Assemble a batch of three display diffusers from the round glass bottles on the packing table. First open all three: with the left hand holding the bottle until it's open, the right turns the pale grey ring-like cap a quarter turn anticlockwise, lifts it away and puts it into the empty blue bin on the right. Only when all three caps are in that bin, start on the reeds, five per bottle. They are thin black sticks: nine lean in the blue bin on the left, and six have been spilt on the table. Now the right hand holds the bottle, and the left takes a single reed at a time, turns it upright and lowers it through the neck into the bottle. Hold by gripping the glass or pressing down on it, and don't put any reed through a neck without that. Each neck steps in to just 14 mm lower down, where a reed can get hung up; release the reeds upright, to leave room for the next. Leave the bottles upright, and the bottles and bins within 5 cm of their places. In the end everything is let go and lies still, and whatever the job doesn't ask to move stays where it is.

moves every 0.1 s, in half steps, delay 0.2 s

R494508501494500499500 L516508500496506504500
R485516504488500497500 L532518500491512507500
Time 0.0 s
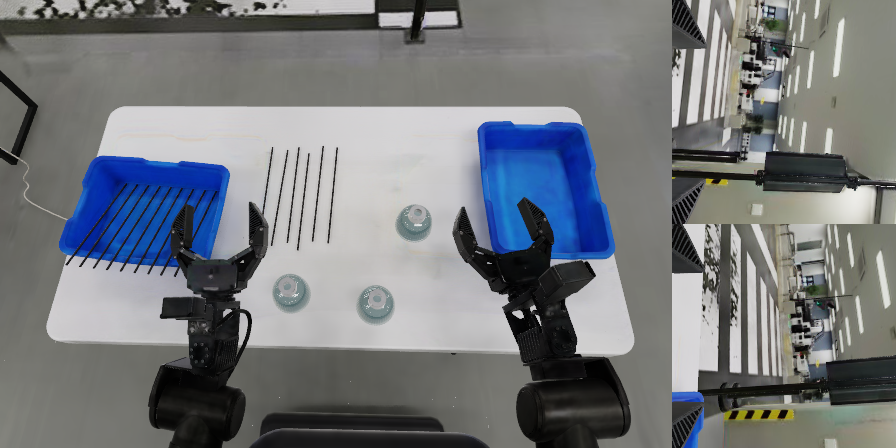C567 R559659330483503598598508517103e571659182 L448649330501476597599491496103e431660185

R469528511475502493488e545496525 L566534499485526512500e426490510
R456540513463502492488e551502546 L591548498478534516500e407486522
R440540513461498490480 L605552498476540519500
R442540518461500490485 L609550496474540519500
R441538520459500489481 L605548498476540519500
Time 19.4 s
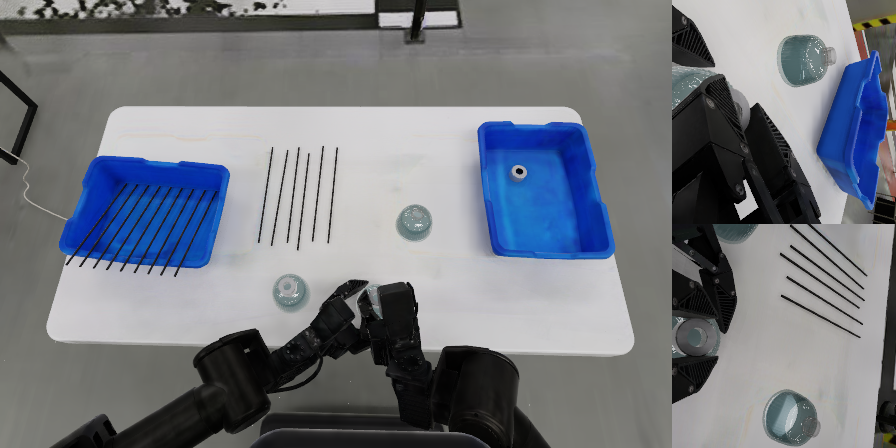C567 R513698296486570570598500520033e583659199 L517710297569549553561500421080e404656218

R496500498498454500490 L500504498
R496500498500448500490 L500504496
R496500498500448498490 L500504496
R496500496500448498490 L500504496
R496500496500446500490 L500504496
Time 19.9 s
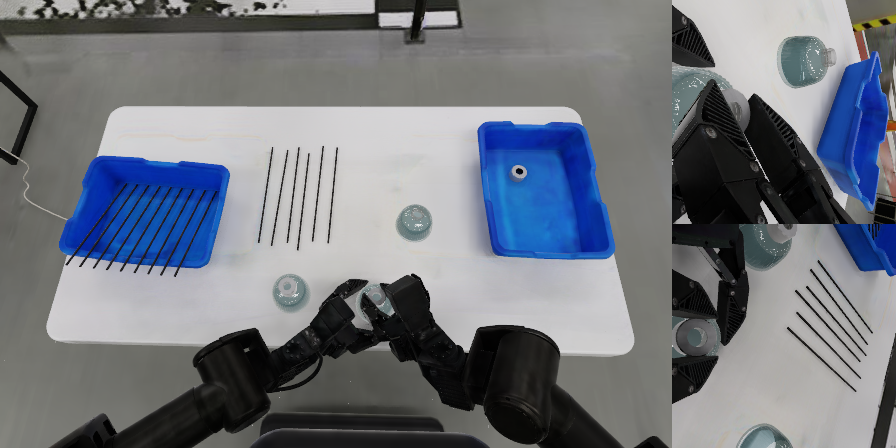C567 R512698296460571559583500556033e599650209 L517710297569549553561500421080e404656218

R496500496500446500490 L500504496
R496500496500446498490 L500504496
R496502496500448498490 L500504496
R498500496500448500490 L500504498
R499500494500446500490 L500504498
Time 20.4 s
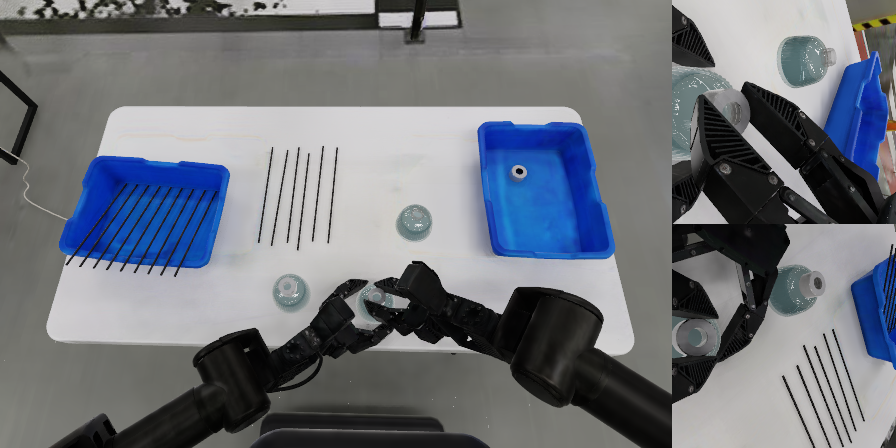C567 R511698295438571533547500588033e611637222 L517710297569549553561500421080e404656218

R497502494500446500490 L500504496
R496500496500448500490 L500504498
R498498496500448500490 L500504498
R498496496500448500490 L498504498
R496496496500450500490 L498504498
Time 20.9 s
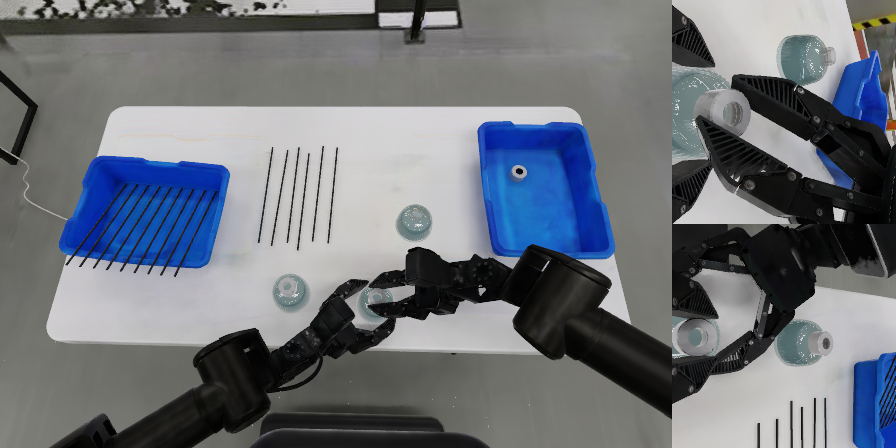C567 R511697294429571500500500600033e612631233 L517710297569549553561500421080e404656218

R496498498498464500490 L498504498
R496498498498476500490 L498504500
R496492500500488500490 L498504500
R496484500 L498504500
R496468500 L498504500
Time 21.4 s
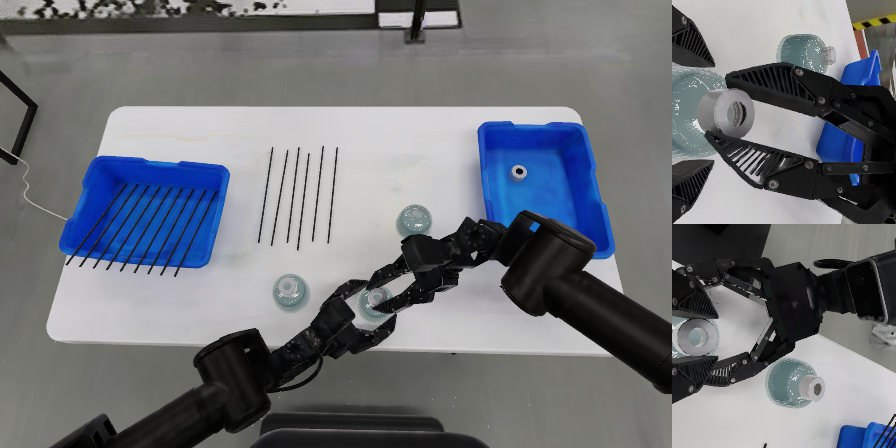C567 R511697293432571480472501596033e608632241 L517710297569549553561500421080e404656218

R496452500 L498504500
R496458500
R500472502
R500486500
R500492502
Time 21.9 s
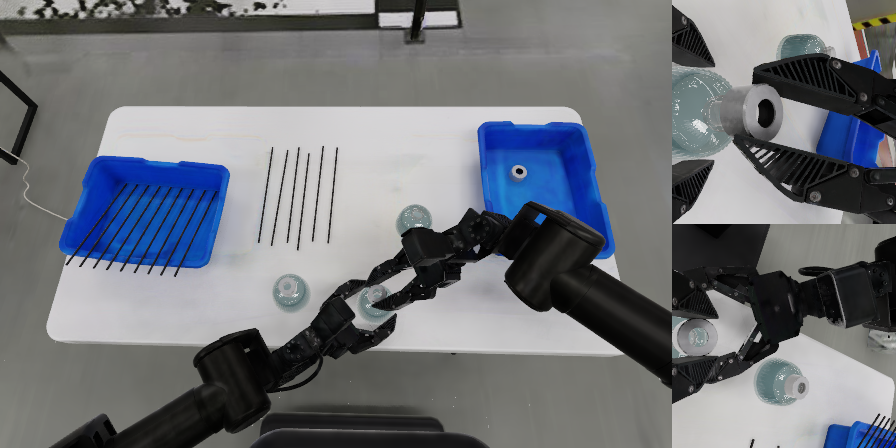C567 R511689293432571479471501596033e608630242 L517710297569549553561500421080e404656218

Re496508496
Re496508496
hold
hold
hold
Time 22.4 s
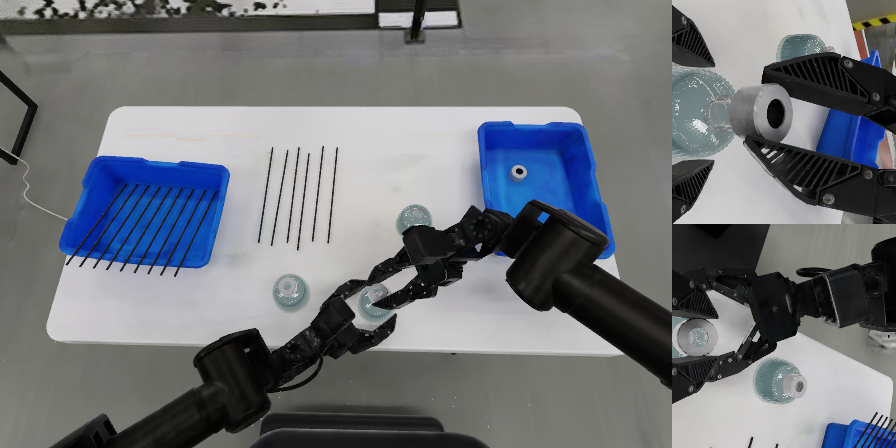C567 R511688293432571480472500596033e608630242 L517710297569549553561500421080e404657218

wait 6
R504486515 L498502500500500502524
R511470529 L498502500500500502524
R547460564502518500490 L500496500502500500521
R579460585500536498490 L501488506502500498510
R609478589500550496490 L492474499
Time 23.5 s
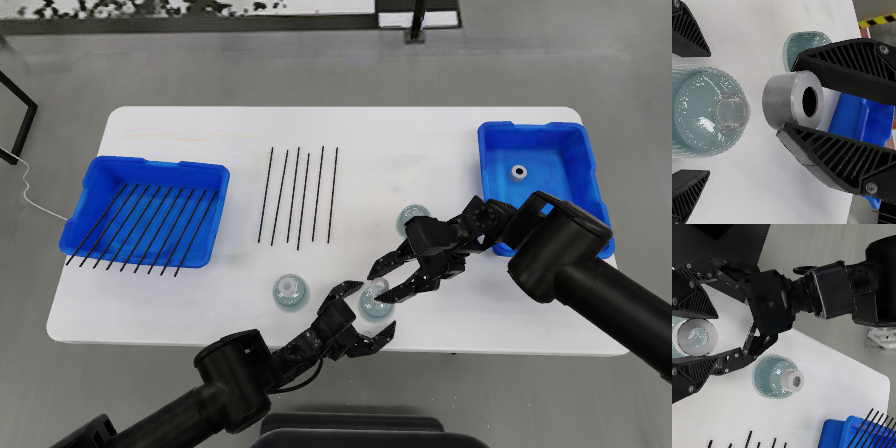C567 R514683298431570482475501597033e610628242 L517712296569551552561500420101e403656217

R614492581500556496490 L483462494
R621502572496558496490 L466432482
R619500572498558496490 L453412471
R621500572498558496490 L443400468
R621500572498558496490 L437402467
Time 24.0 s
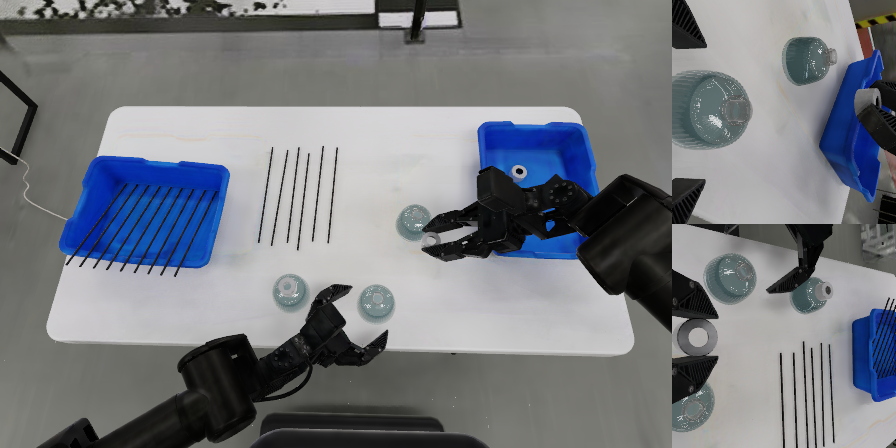C567 R542680319433572515524502597033e617621234 L510703291569552551560499420104e395649215

R621500572498558496490e506500481 L420424481
R619500572498558496490e499508490 L406444494
R617498571498560498490 L393472506
R617498571498558498490 L392486512
R611510571498554498490 L388498516e452374531
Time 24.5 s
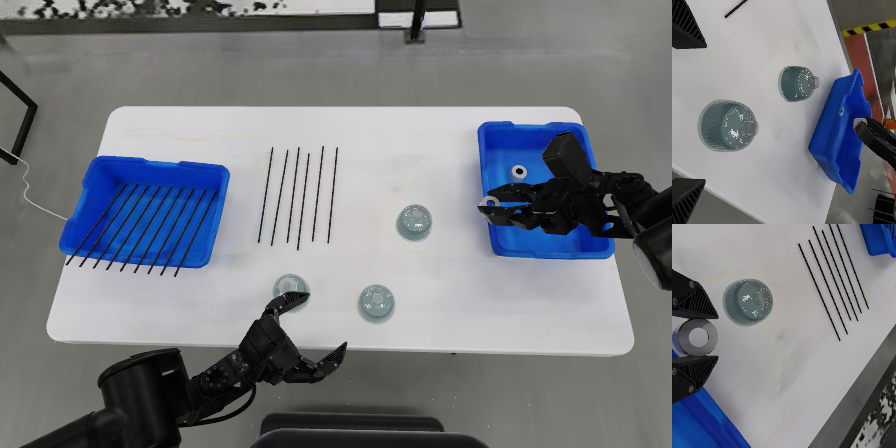C567 R572681338452575545570501572033e619620230 L489688286569550552560499420104e376625214

R603520568498550498490 L388498514e467368559
R574546555500536498490 L390500512
R550564542500522500490 L390504510
R525580525498510500490 L419504505e508430559
R514582516 L447502502e508460539
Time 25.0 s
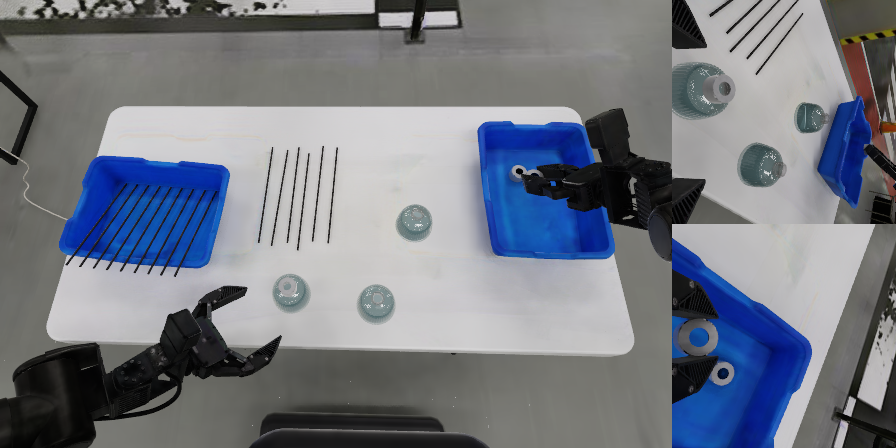C567 R594689353473576559591500542033e614626235 L460688289569550552561499421104e367597225

R507582511 L480496502
R507582509 L496494504
R505562509 L506492503
R504542504 L508492503
R504516504500502500518 L508492503
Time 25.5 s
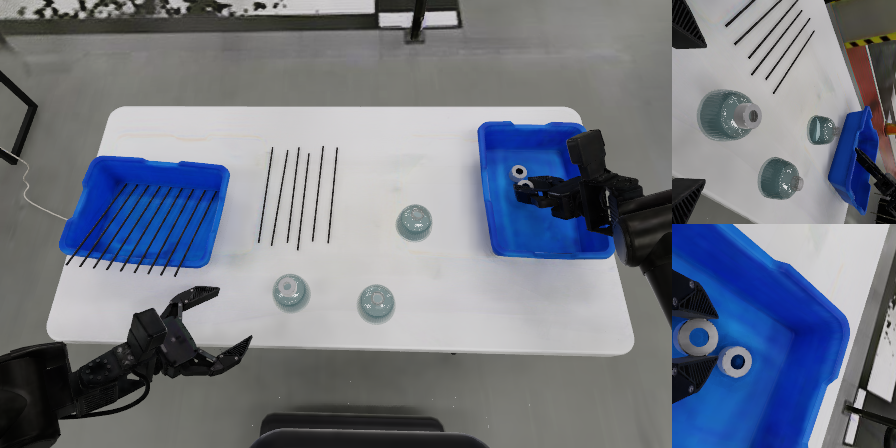C567 R597708356474577558591500540033e609632239 L453689289568551552561500421104e368589231

R502504500500502500518 L506490503
R500498500500500500515 L506490505
R502498500500500500506 L508490505
R504498500 L508490505
L508490505
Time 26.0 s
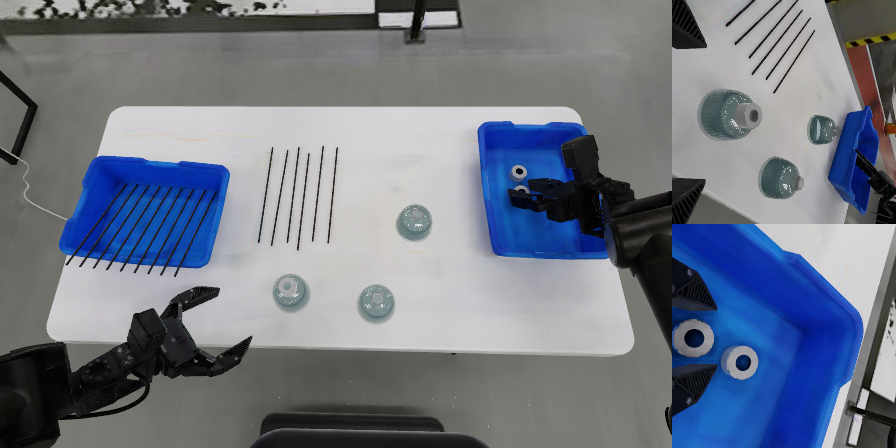C567 R597710356474577559592500540049e607633241 L453690289568551552561500420104e368589231

L508490505
L508490505
L508490503
L506492503
L504494502
L504494502
L504494502
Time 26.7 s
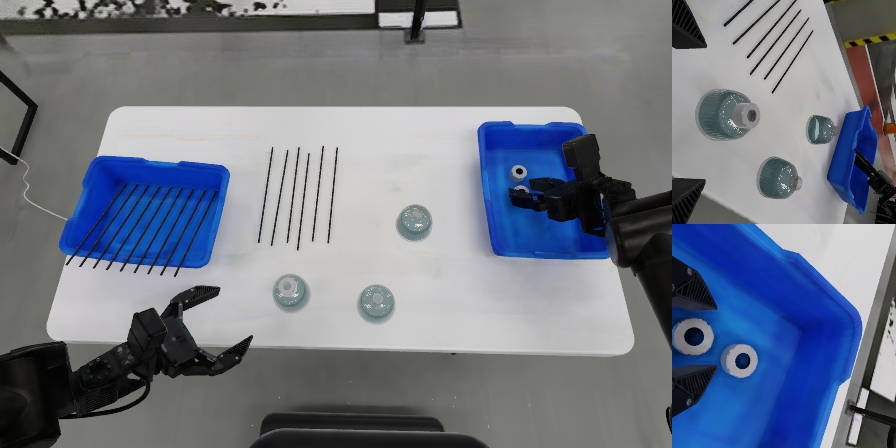C567 R597710357474577559592500540050e607633241 L453689289569551552561500420104e368589232

L504496502
L502496502
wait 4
R498482496 L508510503
R499464490 L515522508
R500422484 L530544519
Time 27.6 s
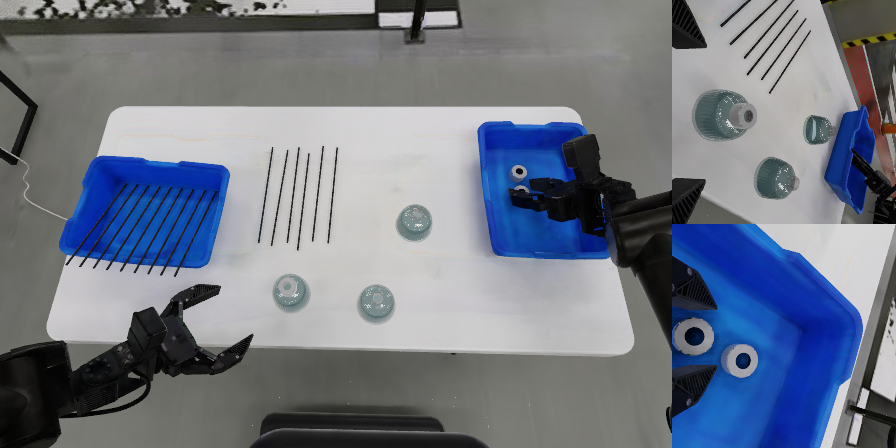C567 R597709356474577558592501540050e609632239 L454689290569550552560500420104e369594227

R499392476 L541560533
R479380470 L544558543
R458386461504500500500 L545552551504494498500
R415428452504500500500 L542544543
R391462450504502500500 L540536535
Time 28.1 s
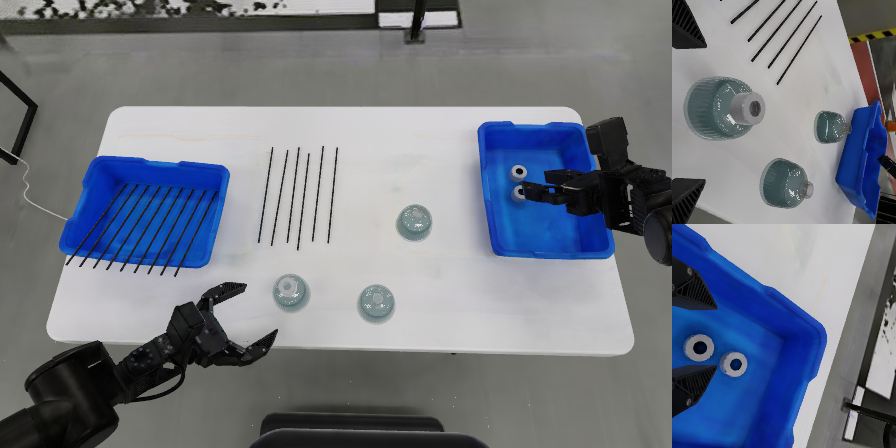C567 R593686348475577558592501539050e614628233 L464703296569550553560500420104e373620210

R366494443502500502500 L535528532
R367498447504502502500e454578483 L533528528
R363500447e441582487 L524522521
R365500447504502504500 L515514514
R369500449506502503500 L505508507498500502460
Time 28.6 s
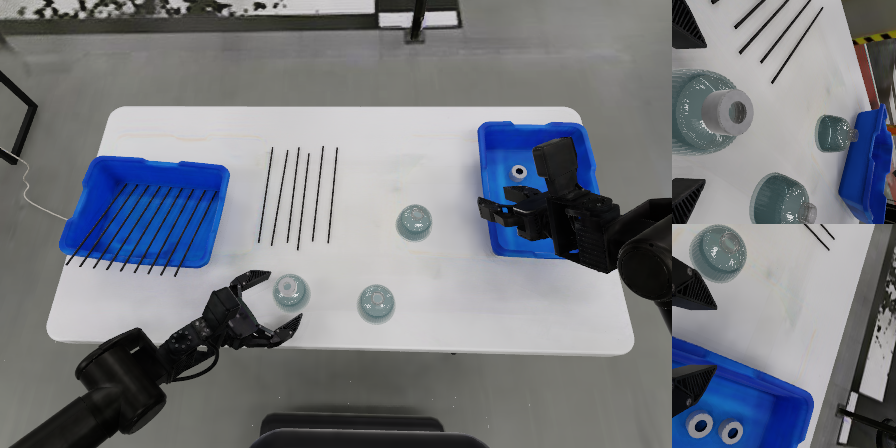C567 R563682335477576561593499536050e608638228 L473710303569549553561500421104e381636209

R365502447504502504500 L502506500498500502460
R363502447502502504505e438546497 L500504498500500500462
R361502446502502504505e448534498 L500504498500500500479
R365506445502502502500 L500504500500500500481
R360506442 L500504498500500500481
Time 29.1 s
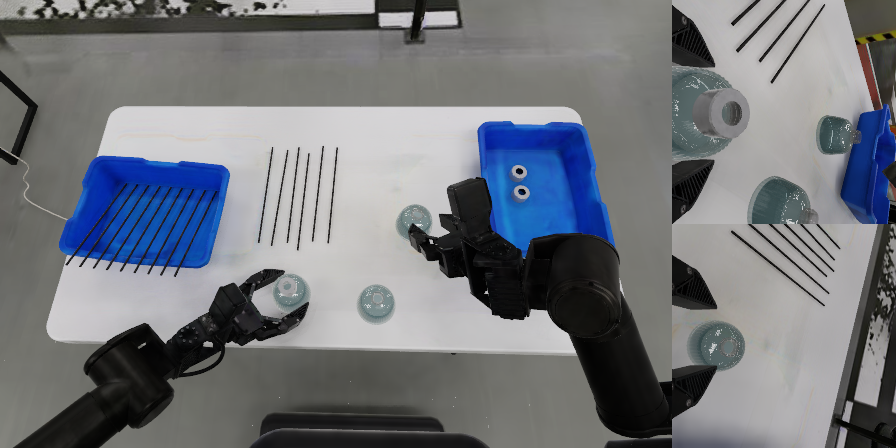C567 R532683323480574564595499531053e590654226 L474711304568550553561501421080e383638210

R358506442502500504500 L500504498498500500481
R361504444504502504500e424528494 L500504498
R360504440e426522494 L500504498
R360506440502500502500 L498504498
R362504442 L498504498
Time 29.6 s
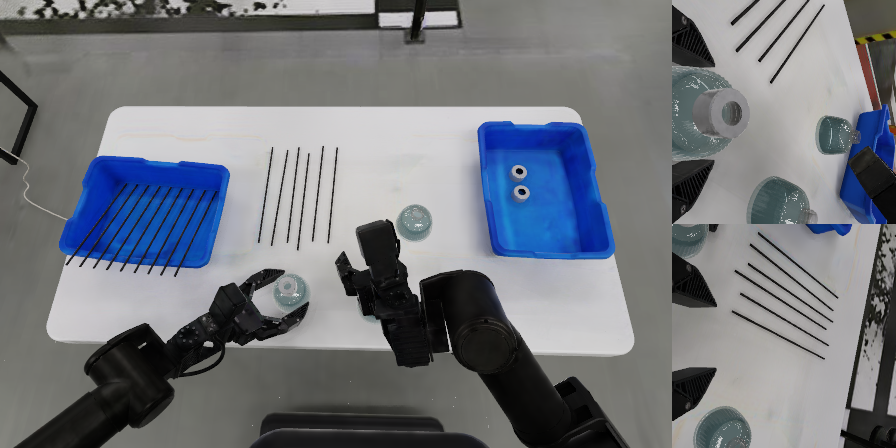C567 R499684310481572567596499529054e570662224 L474711304569550553561500421080e383638210

R364506439500500504500 L500504498
R400504455 L500504498
R431504466500500502500 L498504498
R469502489e485498506 L498504498
R485500492e499498510 L498504498
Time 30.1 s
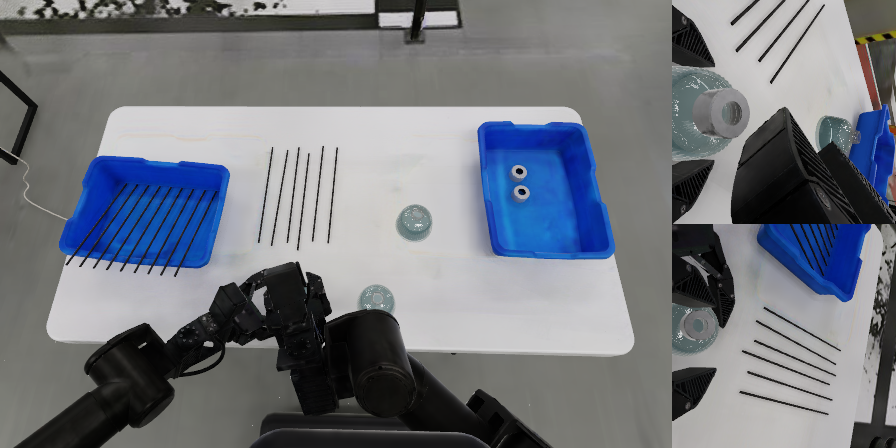C567 R472685299481570568596500527054e552665222 L474711304569550553561500421080e383638210

L498504498
L498504498
L498504498
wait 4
R500506502
R500510504
R499522508
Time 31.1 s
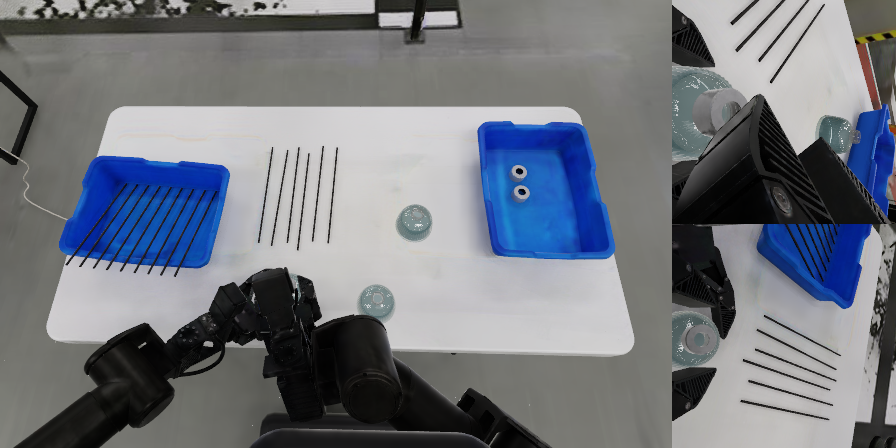C567 R470685298481570568596500527054e551665223 L474711304569550553561500421080e383638210

R499530512
R498536514
R498536514e518496520
R498536514e518494522
R498534514
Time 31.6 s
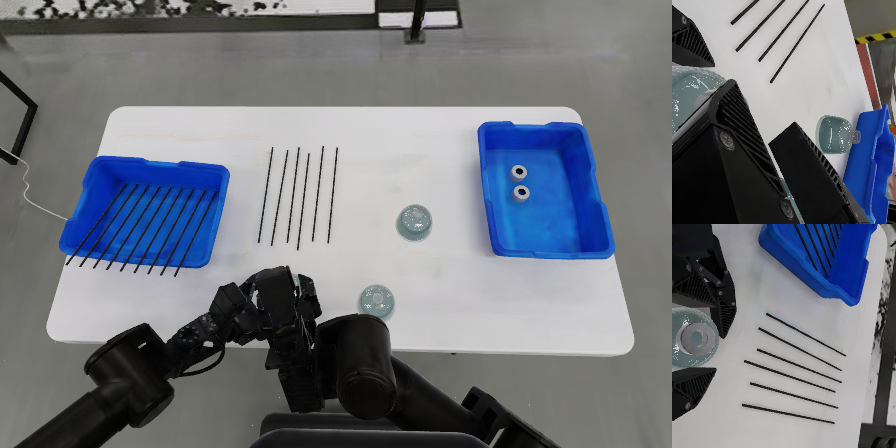C567 R470692301481571568596501526054e554665224 L474711304569550553561500421080e383638210

R499524510500500500496
R499516506
R500508504500500500467e508496517
R500504500500500498468e510494519
R500500502500500498476
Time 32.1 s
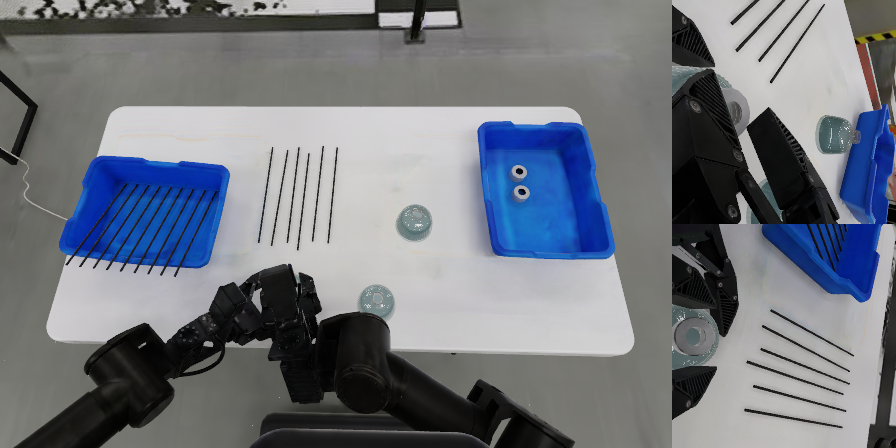C567 R469698303481571568596501526045e556664227 L474711304569550553561500421080e383638210

R500500502500500500488
R500502502500500500488
R500502502500500500488
R500502500500492500490e522492521
R498502500500484500490e535488532
R498500500500466500490
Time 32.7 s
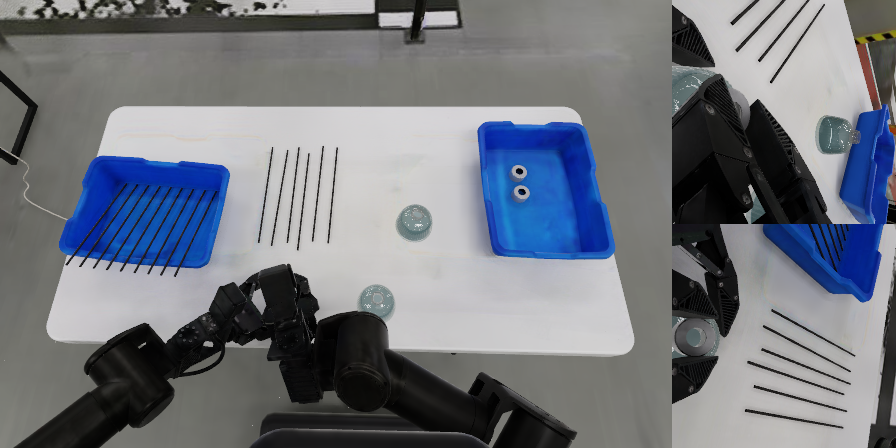C567 R469698303480571568596501528033e560662231 L474711304569550553561500421080e383638210

R496500500500452500490
R498500500500448498490
R498500498502448498490
R498500498502446498490
R498500496500446498490
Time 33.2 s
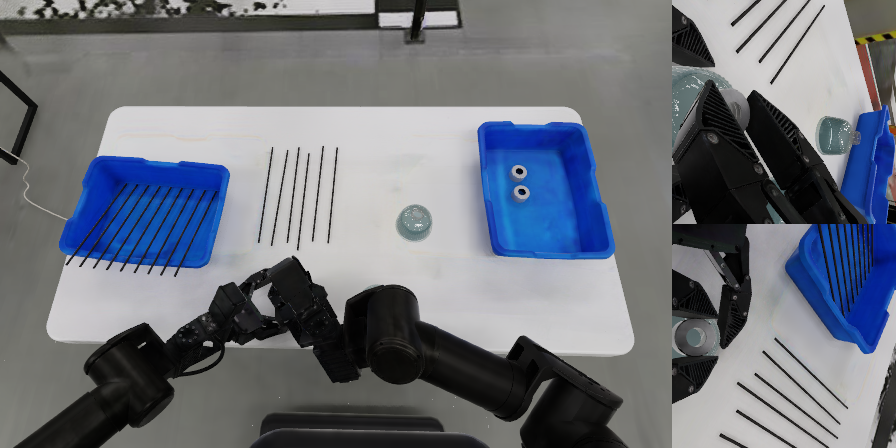C567 R468698303455571555578501563033e573655243 L474711304569550553561500421080e383638210

R500500496500446498490
R500500498502446498490
R500502496502448498490
R500502496500448498490
R500502496500448498490
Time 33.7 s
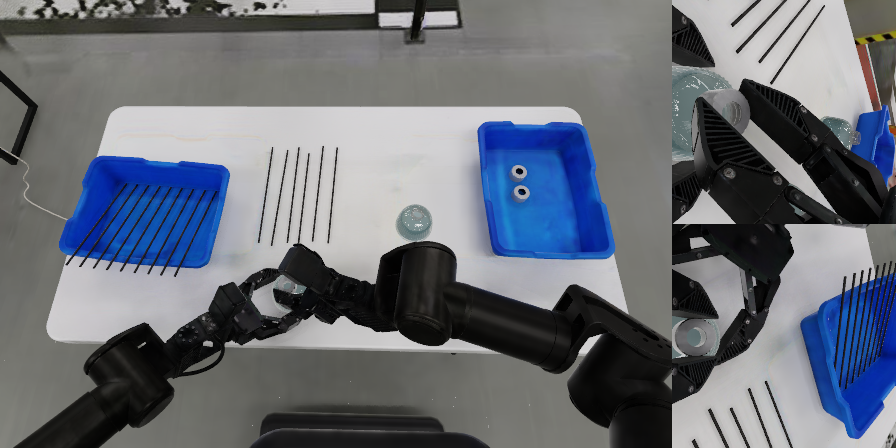C567 R467698301434570528539500592033e584641256 L474711304568550553561500421080e383638210

R502502496500448498490
R502500496500446500490
R502498496500446500490
R502500496500450498490e471478529
R502500496500450498490e463486526
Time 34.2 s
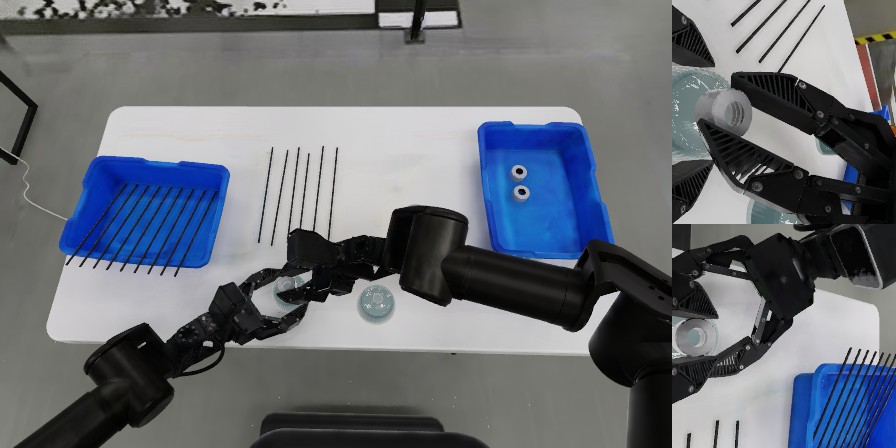C567 R467697300429570493491500600033e584629266 L474711304569550553561500421080e383638210

R500502498500464498490
R502504500500478498490
R500494498500488500490
R500486500
R500470500
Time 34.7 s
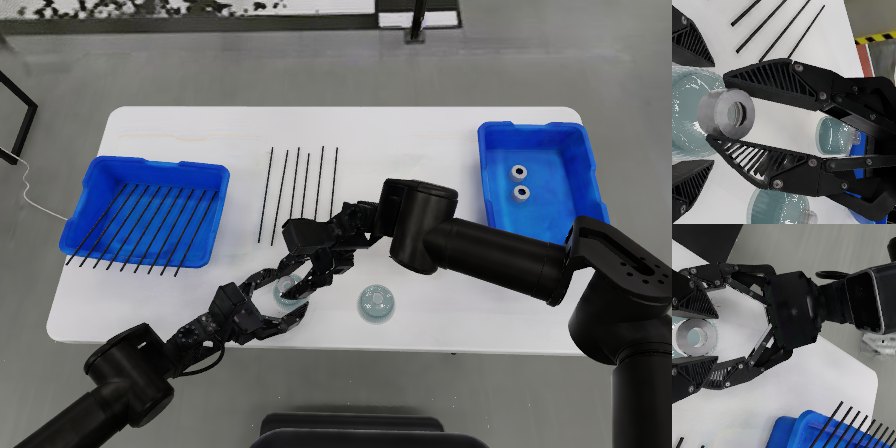C567 R468696300434570474464500593033e578625271 L474711304569550553561500421080e383638210

R500456500
R500460500
R498470502
R500484500
R500492500
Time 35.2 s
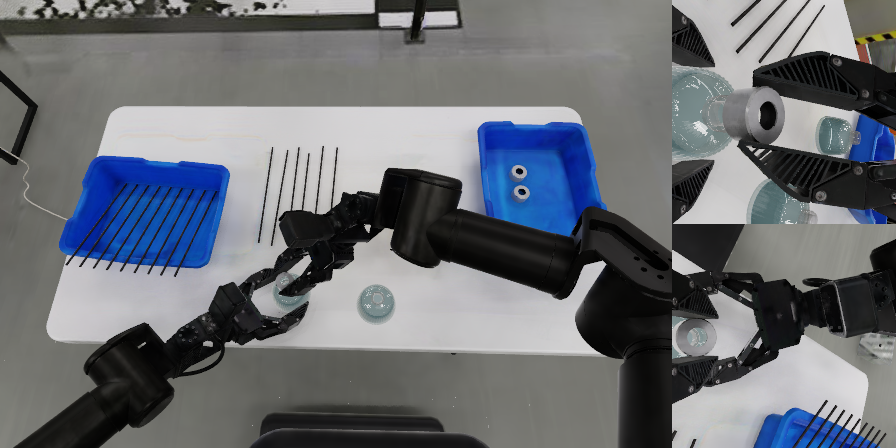C567 R468689299434570474463500593033e579623272 L474711304569550553561500421080e383638210

hold
hold
hold
R504484515 L502500498500500500524
R511470529 L502500498500500500524
R550460554502516498490 L502494500502500500521
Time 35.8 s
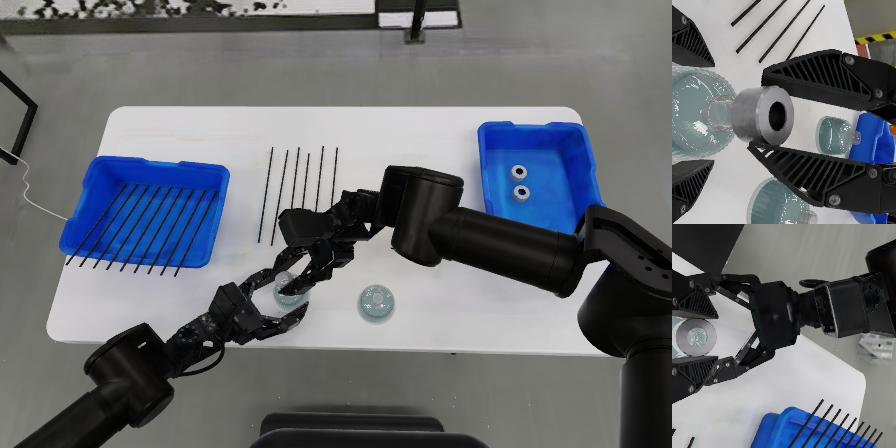C567 R468687300434570473463501593033e582621271 L474711304568550553561500421082e383638210

R590460562500530498490 L505482511504500498509
R623476556500540498490 L498468504
R630490541500544498490 L490452499
R637500531498548496490 L471422487
R635500531498548496490e586496417 L460396475506500501500
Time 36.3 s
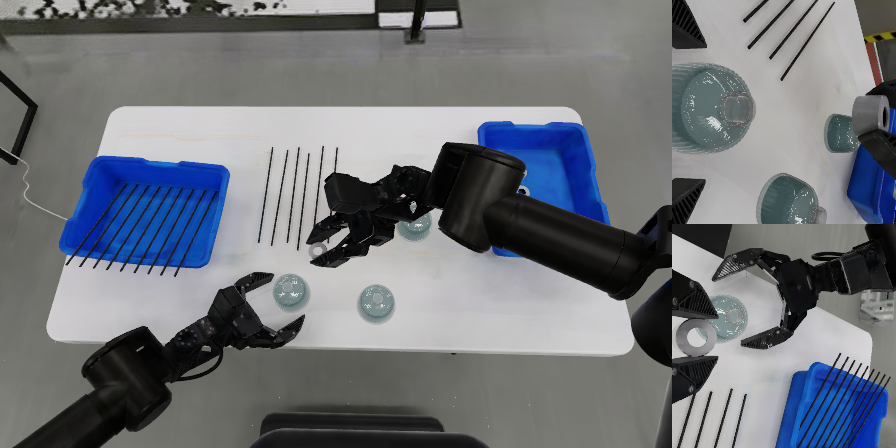C567 R491680313431571491489501599033e596616264 L472711301568552552561499421104e379631212

R635500531500546498490e576496416 L459392471506500505500
R633500531500548500490 L465404470503500506500
R581500517498528498490 L488438479
R581500517498528498490 L504454478500502504500
R608498526500538498490 L492450481499496506500
